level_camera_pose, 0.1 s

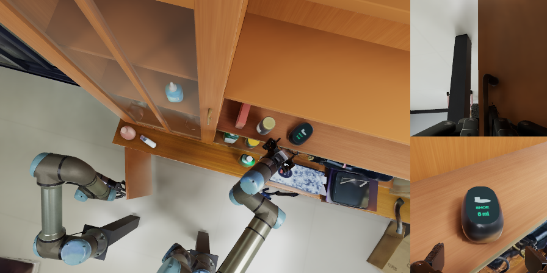R 352 1091 155, 63 60 50, 62 0 -78, 87. L -494 1724 -65, 74 53 -42, 49 0 87, 13. Camera 1919, 0 98 18, 100 0 0
R588773289563560550562500422087 L376931234574553458549500587013

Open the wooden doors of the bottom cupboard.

L366931234569553450559500581012
